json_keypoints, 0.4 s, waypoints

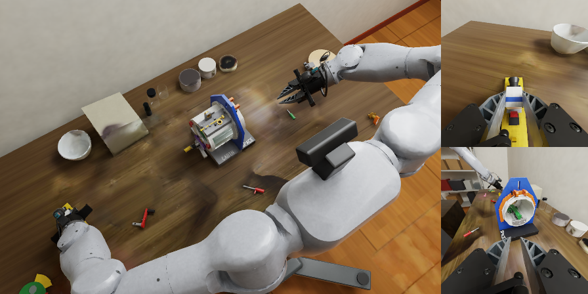R 363 -230 174, 26 85 -46, 95 -30 0, 16. L 456 562 35, 69 18 -70, 26 -97 1, 25. Camera -34 286 1134, 35 -23 -91, -56 -83 0
{"right": {"points": [331.2, -331.3, 228.8, 345.8, -224.2, 173.8, 380.2, -234.9, 173.8]}, "left": {"points": [373.2, 541.1, 118.8, 462.1, 540.7, 35.1, 450.3, 584.1, 34.5]}}

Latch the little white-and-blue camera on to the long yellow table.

{"right": {"points": [331.1, -331.0, 228.9, 345.6, -223.8, 173.8, 380.5, -234.7, 173.9]}, "left": {"points": [371.9, 539.8, 117.4, 462.6, 533.4, 34.0, 447.5, 589.0, 33.2]}}
